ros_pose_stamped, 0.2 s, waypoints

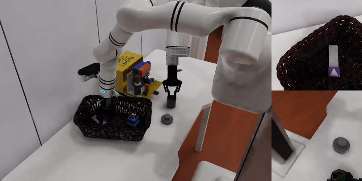R 264 -72 64, -29 50 -82, 87 50 0, 21. L 434 210 65, 16 -4 -99, -23 -97 0, 44. Camera -50 783 731, 42 -70 -58, -86 -51 0
right_pose: {position: {x: 0.2639, y: -0.0724, z: 0.0640}, orientation: {x: -0.479, y: -0.824, z: -0.152, w: 0.263}}
right_gripper: {position: 0.0213}
left_pose: {position: {x: 0.4344, y: 0.2101, z: 0.0652}, orientation: {x: 0.990, y: -0.116, z: 0.082, w: 0.011}}
left_gripper: {position: 0.0441}

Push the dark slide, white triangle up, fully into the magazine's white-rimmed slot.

right_pose: {position: {x: 0.2687, y: -0.0798, z: 0.0727}, orientation: {x: -0.479, y: -0.824, z: -0.153, w: 0.262}}
right_gripper: {position: 0.0216}
left_pose: {position: {x: 0.4343, y: 0.2098, z: 0.0652}, orientation: {x: 0.990, y: -0.116, z: 0.082, w: 0.010}}
